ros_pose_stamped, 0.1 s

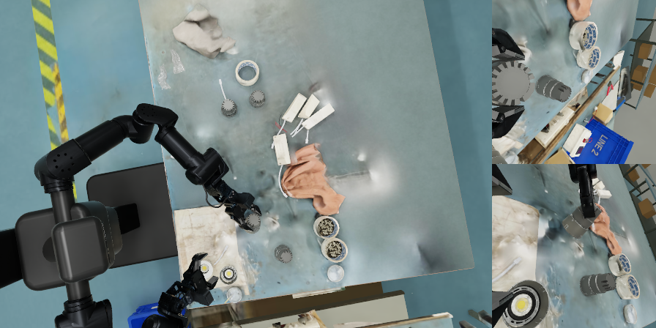R 350 -201 145, 69 36 -63, 14 -92 -36, 106. L 532 -79 137, 51 -72 -47, -64 -68 36, 58. Camera 536 85 1464, 1 4 -100, 98 -20 0
right_pose: {position: {x: 0.3502, y: -0.2012, z: 0.1447}, orientation: {x: -0.904, y: 0.004, z: -0.380, w: 0.198}}
right_gripper: {position: 0.1056}
left_pose: {position: {x: 0.5319, y: -0.0793, z: 0.1374}, orientation: {x: 0.826, y: -0.230, z: 0.398, w: 0.327}}
left_gripper: {position: 0.0582}

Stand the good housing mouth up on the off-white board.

right_pose: {position: {x: 0.3762, y: -0.1890, z: 0.1620}, orientation: {x: -0.885, y: 0.046, z: -0.379, w: 0.265}}
right_gripper: {position: 0.1066}
left_pose: {position: {x: 0.5189, y: -0.0723, z: 0.1579}, orientation: {x: 0.822, y: -0.162, z: 0.394, w: 0.377}}
left_gripper: {position: 0.0369}
